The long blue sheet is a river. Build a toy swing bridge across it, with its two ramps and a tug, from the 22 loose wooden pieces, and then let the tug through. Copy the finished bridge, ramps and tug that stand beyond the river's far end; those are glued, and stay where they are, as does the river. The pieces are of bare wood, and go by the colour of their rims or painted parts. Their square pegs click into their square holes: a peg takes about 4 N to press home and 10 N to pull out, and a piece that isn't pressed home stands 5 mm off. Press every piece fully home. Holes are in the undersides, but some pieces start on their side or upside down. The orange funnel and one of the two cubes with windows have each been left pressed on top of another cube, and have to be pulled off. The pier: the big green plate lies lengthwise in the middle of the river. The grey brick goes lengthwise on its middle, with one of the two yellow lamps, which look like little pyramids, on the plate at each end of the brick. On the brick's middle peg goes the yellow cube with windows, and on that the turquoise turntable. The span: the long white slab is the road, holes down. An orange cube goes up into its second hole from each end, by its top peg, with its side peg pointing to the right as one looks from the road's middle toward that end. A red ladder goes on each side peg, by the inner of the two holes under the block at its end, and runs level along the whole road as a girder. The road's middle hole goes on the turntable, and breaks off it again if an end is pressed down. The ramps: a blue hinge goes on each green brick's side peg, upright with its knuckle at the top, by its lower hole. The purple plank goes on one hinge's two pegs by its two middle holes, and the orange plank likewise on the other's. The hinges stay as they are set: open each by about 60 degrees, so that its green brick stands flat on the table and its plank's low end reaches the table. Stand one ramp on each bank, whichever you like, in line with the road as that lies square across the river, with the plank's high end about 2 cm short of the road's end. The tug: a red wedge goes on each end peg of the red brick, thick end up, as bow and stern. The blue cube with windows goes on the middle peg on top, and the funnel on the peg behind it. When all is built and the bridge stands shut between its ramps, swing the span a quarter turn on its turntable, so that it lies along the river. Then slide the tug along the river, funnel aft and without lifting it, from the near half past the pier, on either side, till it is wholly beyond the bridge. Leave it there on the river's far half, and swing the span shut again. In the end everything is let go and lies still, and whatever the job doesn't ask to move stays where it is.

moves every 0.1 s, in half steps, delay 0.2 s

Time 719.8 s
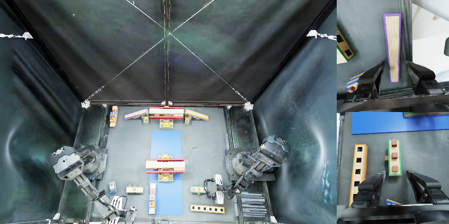C563 R552805275437577503505501600053 L427806246501600500484501401052

hold
R500500500502500502460 L500500500500500500460
R500500500502500500460 L500500500500500500460
R500500498500500500460 L500500500500500500460
R500502498500498500470 L500500500500500500470
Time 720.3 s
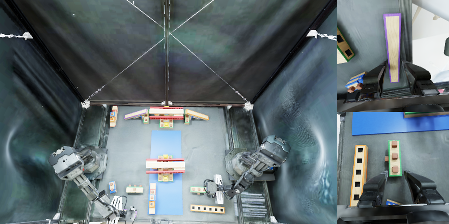C563 R552804275436577504506501600031 L427806246501600500484501401031

R502502500500498500470 L500500500500500500469
R502502500500500500470 L500500498500500500469
R500488498 L505476492496500498490
R497474494498502502490 L511452487494500495490
